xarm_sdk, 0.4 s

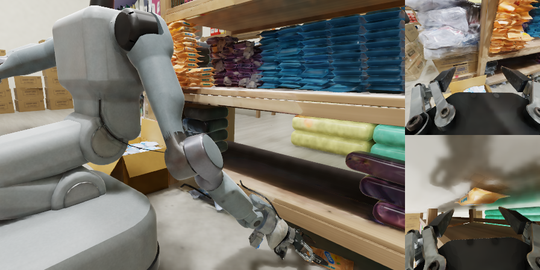R 415 -596 38, 56 -66 -50, 77 64 0, 101. L 299 445 672, 88 -37 -31, -38 -92 2, 101. Camera -402 -795 624, 72 66 -22, 68 -74 0
right.set_servo_cartesian([415.0, -595.5, 38.2, 179.9, 60.2, 129.8])
right.set_gripper_position(844)
left.set_servo_cartesian([299.3, 445.3, 672.2, 176.8, -71.9, -19.6])
left.set_gripper_position(850)

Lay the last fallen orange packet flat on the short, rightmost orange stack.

right.set_servo_cartesian([421.7, -603.5, 30.7, 180.1, 60.1, 130.0])
right.set_gripper_position(850)
